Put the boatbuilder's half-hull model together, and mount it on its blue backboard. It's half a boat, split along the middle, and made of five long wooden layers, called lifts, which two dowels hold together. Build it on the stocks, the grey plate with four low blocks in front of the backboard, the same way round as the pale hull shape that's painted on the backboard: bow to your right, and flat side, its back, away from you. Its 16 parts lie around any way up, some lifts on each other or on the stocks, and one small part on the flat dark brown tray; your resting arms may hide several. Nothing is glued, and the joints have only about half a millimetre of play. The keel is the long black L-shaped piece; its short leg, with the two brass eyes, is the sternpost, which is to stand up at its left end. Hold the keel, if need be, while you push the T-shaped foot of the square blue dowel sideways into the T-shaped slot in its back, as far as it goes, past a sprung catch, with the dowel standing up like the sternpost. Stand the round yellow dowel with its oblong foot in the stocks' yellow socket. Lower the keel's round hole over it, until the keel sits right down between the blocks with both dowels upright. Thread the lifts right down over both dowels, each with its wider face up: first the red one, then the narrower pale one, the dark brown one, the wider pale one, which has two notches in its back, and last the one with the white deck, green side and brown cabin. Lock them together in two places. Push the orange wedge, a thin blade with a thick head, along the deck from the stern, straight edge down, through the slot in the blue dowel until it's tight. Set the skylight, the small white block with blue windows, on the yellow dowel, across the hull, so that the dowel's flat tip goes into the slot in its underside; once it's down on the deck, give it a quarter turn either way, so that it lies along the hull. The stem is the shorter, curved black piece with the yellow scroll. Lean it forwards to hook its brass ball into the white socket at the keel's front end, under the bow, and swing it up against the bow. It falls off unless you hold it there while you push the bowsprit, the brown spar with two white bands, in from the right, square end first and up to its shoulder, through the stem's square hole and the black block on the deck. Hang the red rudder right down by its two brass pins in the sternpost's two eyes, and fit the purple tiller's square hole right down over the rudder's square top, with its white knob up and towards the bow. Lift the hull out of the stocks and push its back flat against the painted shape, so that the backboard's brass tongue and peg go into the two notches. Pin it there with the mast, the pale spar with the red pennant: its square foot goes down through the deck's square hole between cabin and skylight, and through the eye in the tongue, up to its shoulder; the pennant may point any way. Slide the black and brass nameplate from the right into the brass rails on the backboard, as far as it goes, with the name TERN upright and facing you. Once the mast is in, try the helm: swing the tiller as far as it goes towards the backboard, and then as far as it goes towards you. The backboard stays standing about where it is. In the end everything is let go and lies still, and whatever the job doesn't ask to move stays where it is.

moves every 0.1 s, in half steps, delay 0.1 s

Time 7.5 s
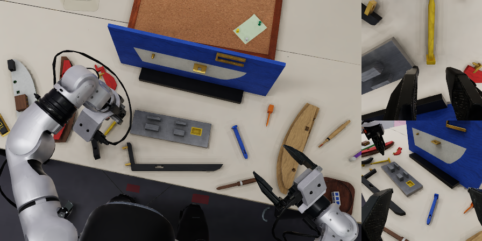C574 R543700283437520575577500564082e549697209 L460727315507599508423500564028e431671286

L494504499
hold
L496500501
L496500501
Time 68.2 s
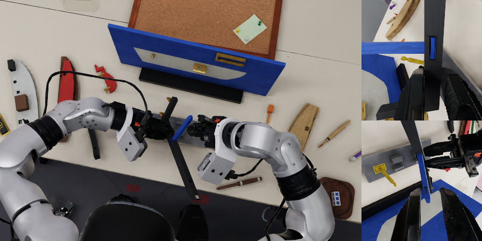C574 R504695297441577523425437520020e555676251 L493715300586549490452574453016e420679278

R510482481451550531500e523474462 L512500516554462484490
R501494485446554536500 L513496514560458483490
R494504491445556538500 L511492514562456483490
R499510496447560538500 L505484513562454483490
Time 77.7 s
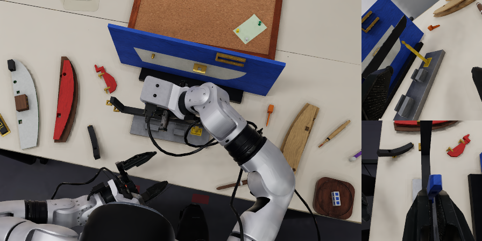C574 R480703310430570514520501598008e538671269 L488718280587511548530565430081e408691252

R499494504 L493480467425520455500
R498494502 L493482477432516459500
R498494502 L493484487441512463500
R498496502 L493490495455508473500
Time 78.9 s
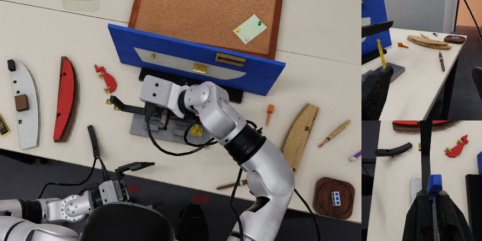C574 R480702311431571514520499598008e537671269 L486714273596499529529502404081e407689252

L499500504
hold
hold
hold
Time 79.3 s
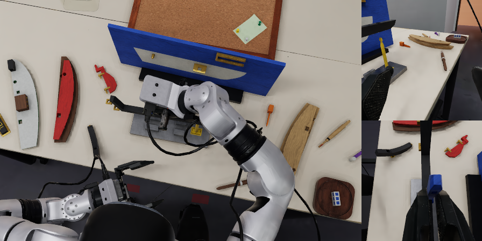C574 R480702311431571514520499598008e537671269 L486714274595500530530502405081e407689252

hold
R498504500500500502493
R497508503499500506493
R497510503
R500512502
R502510502
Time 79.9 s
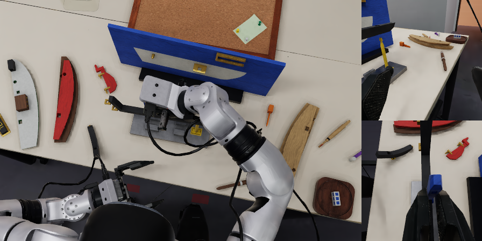C574 R480703311429569514519500598008e537672269 L486714274595499530530502405081e407689252

R502508500
R502506500
R502506500
R502504500
R502504500
R502504500
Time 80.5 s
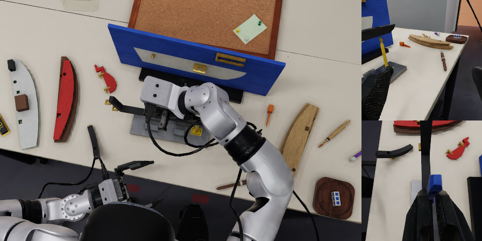C574 R480704311429569514519500598008e537672269 L486714274595499530530502405081e407689252

hold
hold
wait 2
R502502502502502498493
R503504503
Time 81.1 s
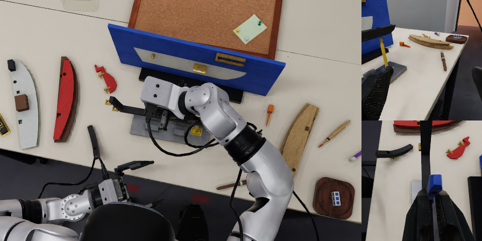C574 R480704311429569514519500598008e538672269 L486714274595499530530502405081e407689252

R502508502
R502510500
R500512500
R500510500
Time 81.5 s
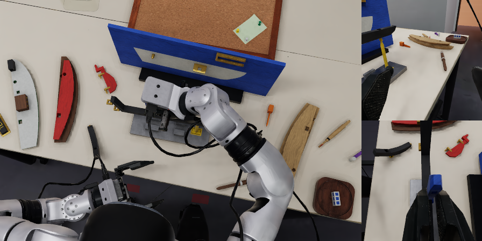C574 R480705311429569515520500598008e538673269 L486714274595499530530502405081e407689252

R498510500
R498510500
R498514500
R498516500
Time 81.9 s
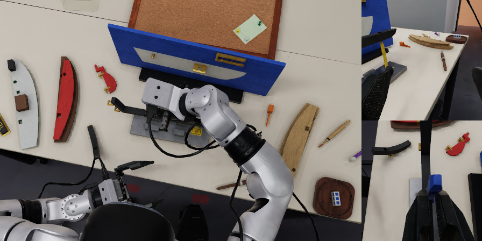C574 R480707311429569515520500598008e538674269 L486714274595499530530502405081e407689252

R498514500
R498514500
R498516500
R498516500
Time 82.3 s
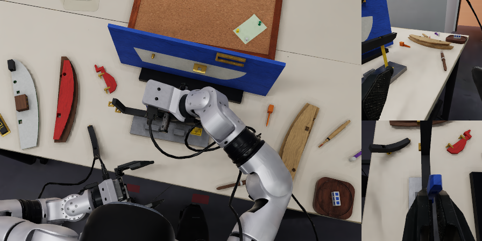C574 R480709311429569515520500598008e538675268 L486714274595499530530502405081e407689252

R498514500
R498516500
R498514500
R498514500
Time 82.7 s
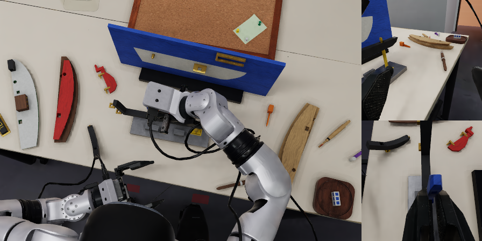C574 R480712311429569515521500598008e537677268 L486714274595499530530502405081e407689252

R498516500
R498514498
R498514498
R498514498
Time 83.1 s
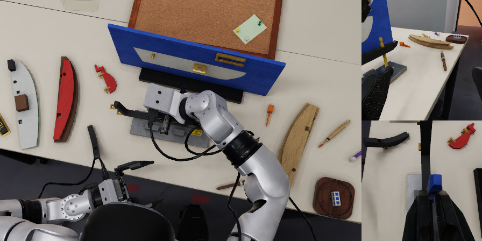C574 R480715311429569515521500598008e537678268 L486714274595499530530502405081e407689252

R498514500
R496516501
R498516500
R498516498
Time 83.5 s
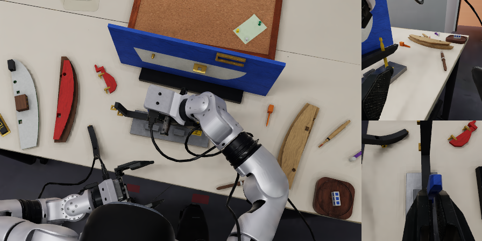C574 R480717311429569515521500598008e537679268 L486714274595499530530502405081e407689252

R498514498
R498516498
R498514498
R496512499
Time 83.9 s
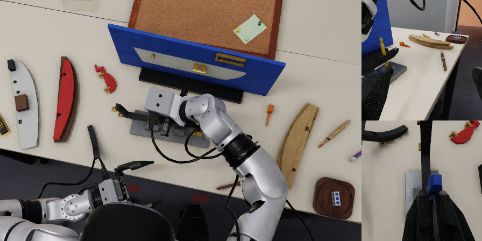C574 R480720311429569515521500598008e537681267 L486714274595499530530502405081e407689252

R496510499
R496510499
R498510498
R498510498
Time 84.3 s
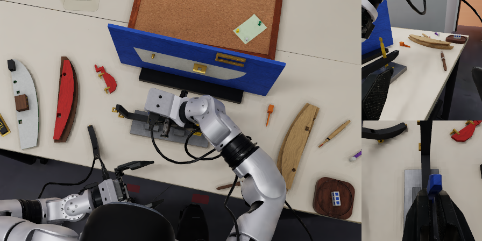C574 R480721311429569515521500598008e536682267 L486714274595499530530502405081e407689252

R498510498
R498512498
R498514498
R498516498
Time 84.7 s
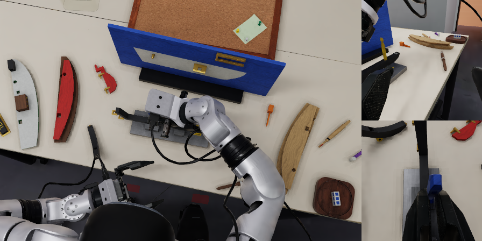C574 R480723312429569515521499598008e536682267 L486714274595499530530502405081e407689252

R496514499
R499518496
R500500500500500500493
hold
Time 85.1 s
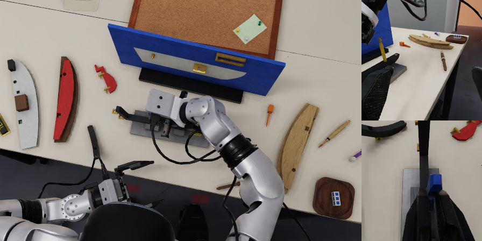C574 R480723312428568515520499598008e536683267 L486714274595499530530502405081e407689252

hold
hold
R502502500
R504502499498500500493
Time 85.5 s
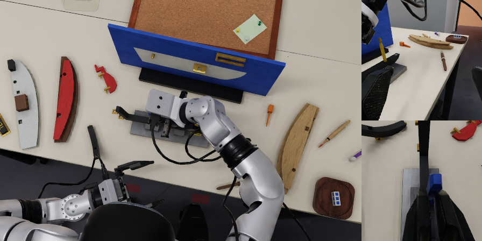C574 R480723312428568515520499598008e536683267 L486714274595499530530502405081e407689252

R504506499
R502508500
R502512500
R502516500
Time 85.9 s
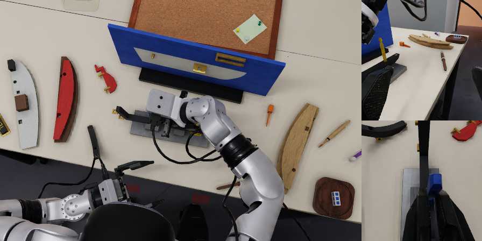C574 R480723312428568515519499598008e536683267 L486714274595499530530502405081e407689252

R502518500
R500500500500500500493
R500500500
hold
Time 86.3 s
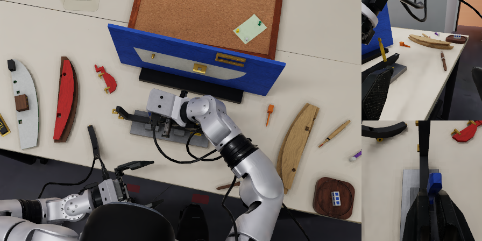C574 R480723312427567514519499598007e536683267 L486714274595499530530502405081e407689252

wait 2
R504504499
R504506499
R504510499
R504514499
R504516499
R502520500
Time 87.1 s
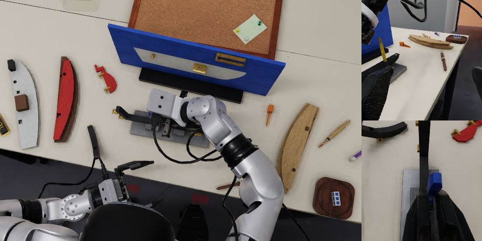C574 R480723312427567514519499598008e536683267 L486714274595499530530502405081e407689252

R500500500500500500493
hold
R500500498
hold
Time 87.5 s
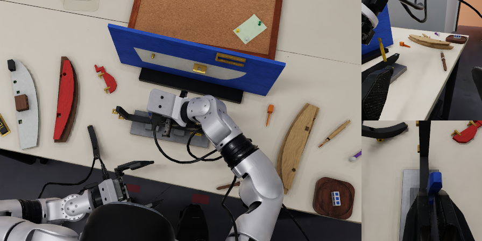C574 R480723312427566514518499598007e536683267 L486714274595499530530502405081e407689252

R502500498
hold
R503500495
R500500492
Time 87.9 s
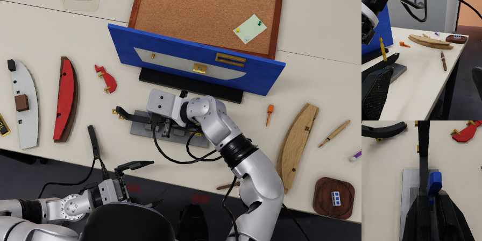C574 R480723312427567515519499598007e536683267 L486714274595499530530502405081e407689252

R500500490
R497500488
R497500488
R497500488
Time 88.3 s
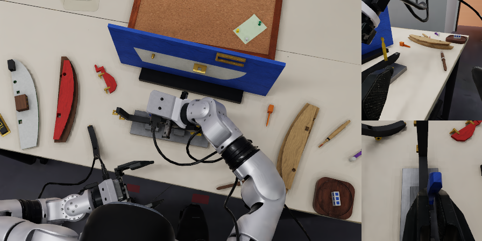C574 R480723312428567517520497598008e537683266 L486714274595499530530502405081e407689252

R497500488
R497500488
R498500490495498503493
R498500490495496503493
